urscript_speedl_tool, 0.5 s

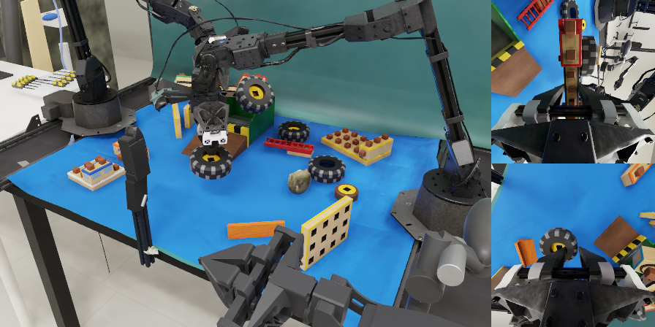R -77 428 796, -9 98 15, -20 -17 97, 25. L -53 356 947, 39 64 -66, 33 -76 -55, 31. Camera 546, 0 51 86, 100 0 0

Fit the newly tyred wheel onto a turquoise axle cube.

speedl(in_tool([-0.059, 0.149, -0.221, -0.76, 0.30, 0.02]), a=5) # right
rq_move(255) # right
speedl(in_tool([0.000, 0.000, 0.000, 0.00, 0.00, 0.00]), a=5) # left
rq_move(255) # left
